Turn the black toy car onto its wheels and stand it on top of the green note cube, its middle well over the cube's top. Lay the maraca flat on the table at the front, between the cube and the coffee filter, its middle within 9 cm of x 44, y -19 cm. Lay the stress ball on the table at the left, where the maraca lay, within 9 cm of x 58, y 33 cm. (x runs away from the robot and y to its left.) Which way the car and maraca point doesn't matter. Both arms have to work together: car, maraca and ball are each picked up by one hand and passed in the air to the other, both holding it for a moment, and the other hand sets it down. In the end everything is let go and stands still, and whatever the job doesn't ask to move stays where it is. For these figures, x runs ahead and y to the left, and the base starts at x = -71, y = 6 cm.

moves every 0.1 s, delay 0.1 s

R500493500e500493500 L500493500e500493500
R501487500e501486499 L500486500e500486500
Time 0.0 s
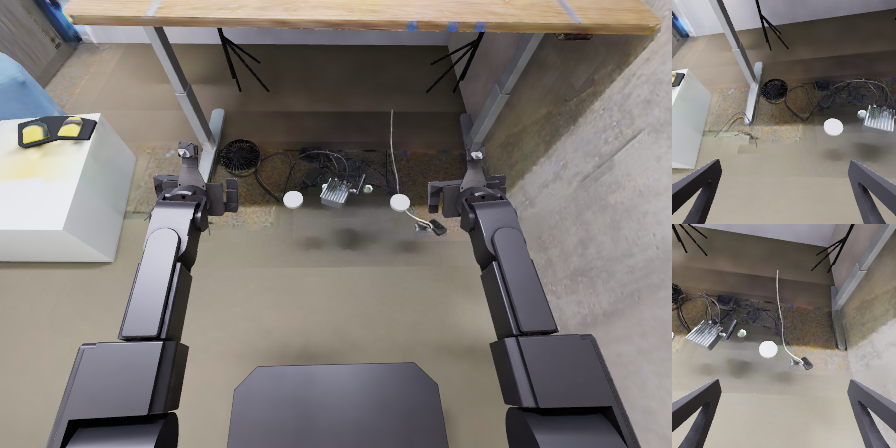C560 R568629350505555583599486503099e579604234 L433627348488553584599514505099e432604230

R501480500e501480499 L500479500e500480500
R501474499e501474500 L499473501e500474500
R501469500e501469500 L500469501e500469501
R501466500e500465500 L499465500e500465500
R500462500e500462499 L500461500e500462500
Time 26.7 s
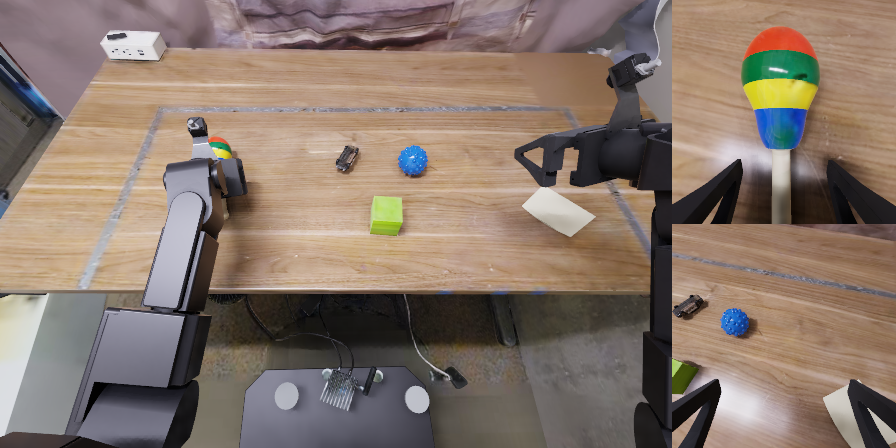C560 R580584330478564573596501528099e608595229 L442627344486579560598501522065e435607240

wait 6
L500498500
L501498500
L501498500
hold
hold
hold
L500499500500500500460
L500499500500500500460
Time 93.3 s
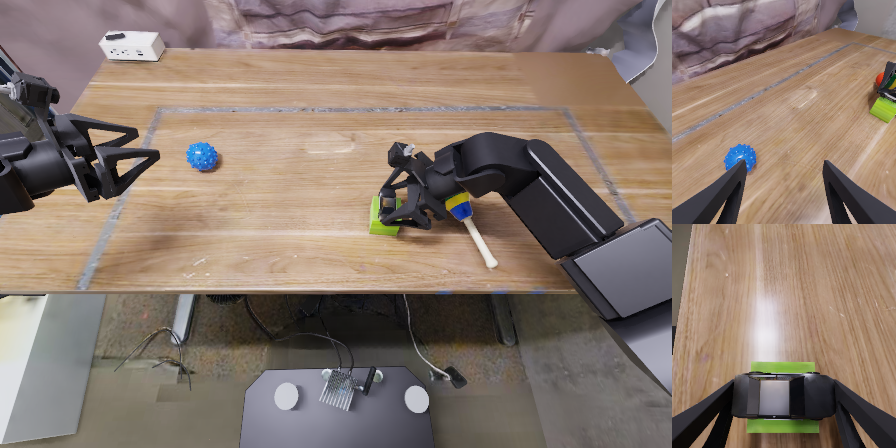C560 R523615322433574506508499600072e605585264 L432583328565534568572500431059e368544229

hold
R500500500500500500529
R500500500500500500529
R500500500500500500525
R500500500500500500506
hold
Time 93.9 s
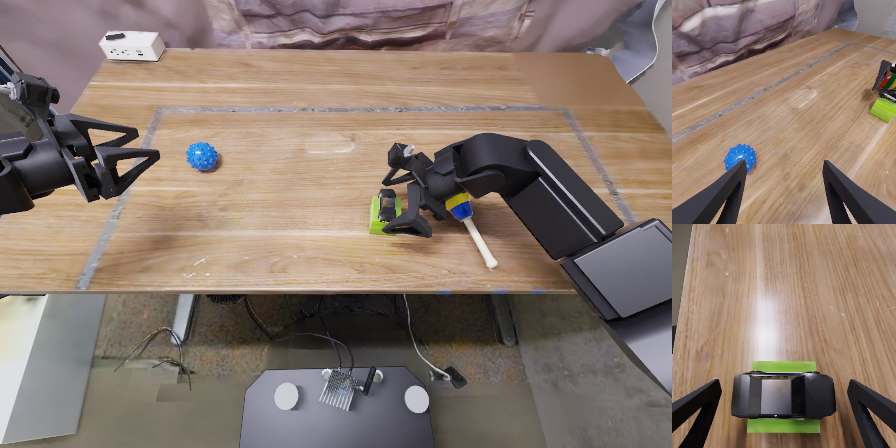C560 R523616322433574506508499600099e605584264 L432583328565534568572500431059e368544229

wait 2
R503493500
R507487500
R512477499
R518470500
R523459501503500498500
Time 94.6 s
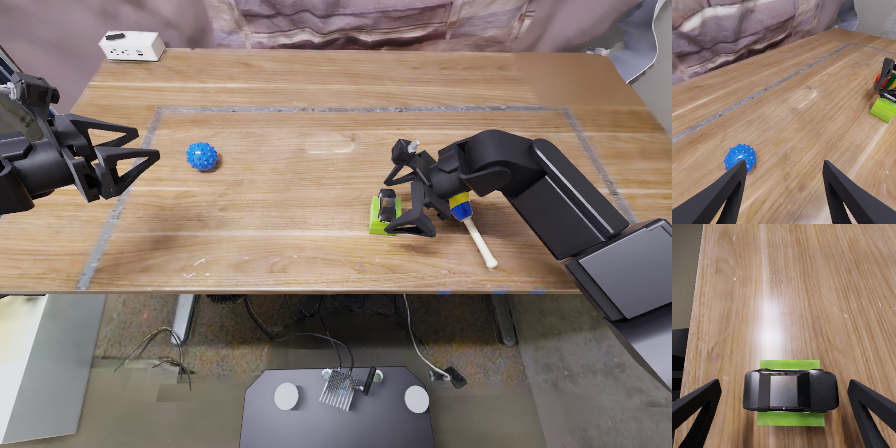C560 R527609321432573504509503600099e609581265 L432583328565534568572500431059e368544229

R522451502503500499500
R518452500504498499500
R515458499504498498500
R510467497503498498500
R508474497
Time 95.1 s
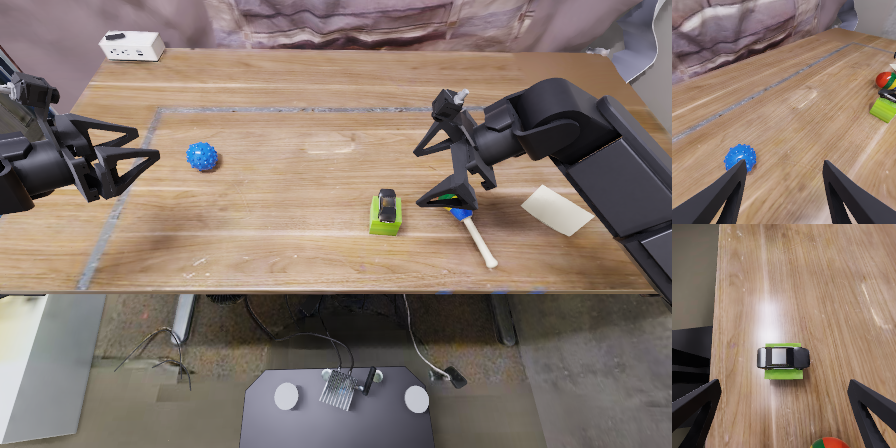C560 R534591322432573506509500600099e617572266 L432583328565534568572500431059e368544229

R505485497
R503492498e509486502
R502495498e507488501
R504495498
R503495499
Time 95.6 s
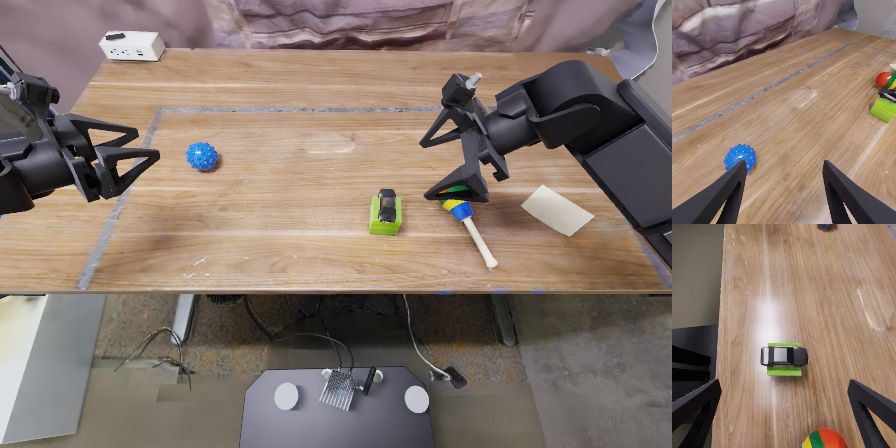C560 R534589322432573505508500600099e619569267 L432583328565534568572500431059e368544229

R503495498
R503496499
R501497499
hold
hold
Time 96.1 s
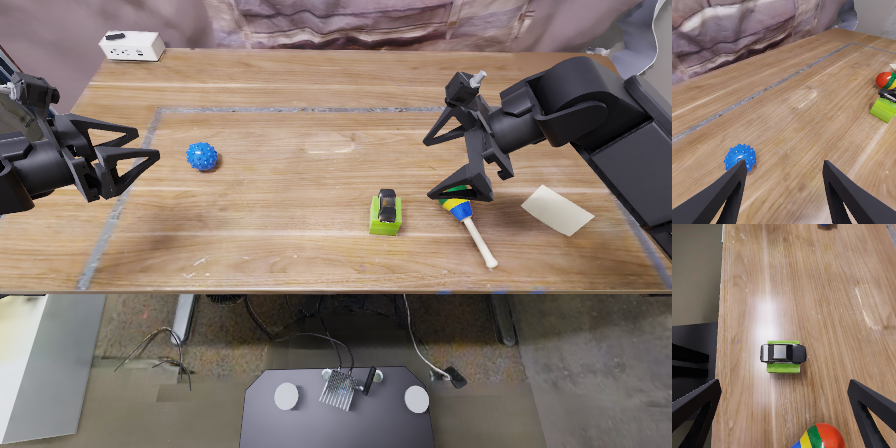C560 R535588321433574506508499600099e620568267 L432583328565534568572500431059e368544229

hold
hold
hold
hold
hold
